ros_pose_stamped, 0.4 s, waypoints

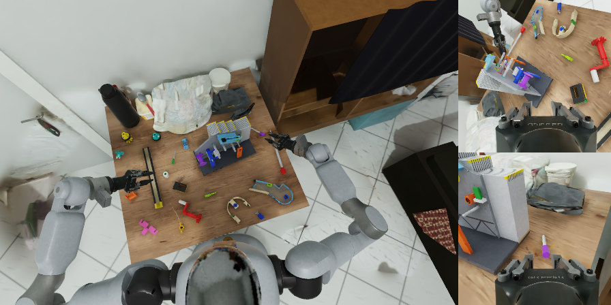R 610 -255 57, 59 61 -53, 71 -71 -3, 30. L 381 288 255, 32 -67 -67, -64 37 -67, 35. Camera 78 -21 1264, 36 -2 -93, -8 -100 -1
right_pose: {position: {x: 0.6102, y: -0.2550, z: 0.0566}, orientation: {x: -0.810, y: -0.327, z: -0.443, w: 0.199}}
right_gripper: {position: 0.0300}
left_pose: {position: {x: 0.3814, y: 0.2876, z: 0.2548}, orientation: {x: -0.389, y: 0.828, z: -0.405, w: 0.000}}
left_gripper: {position: 0.0347}

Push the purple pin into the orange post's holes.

right_pose: {position: {x: 0.6185, y: -0.2593, z: 0.0530}, orientation: {x: -0.807, y: -0.339, z: -0.444, w: 0.189}}
right_gripper: {position: 0.0312}
left_pose: {position: {x: 0.3812, y: 0.2874, z: 0.2547}, orientation: {x: -0.389, y: 0.828, z: -0.405, w: 0.000}}
left_gripper: {position: 0.0350}
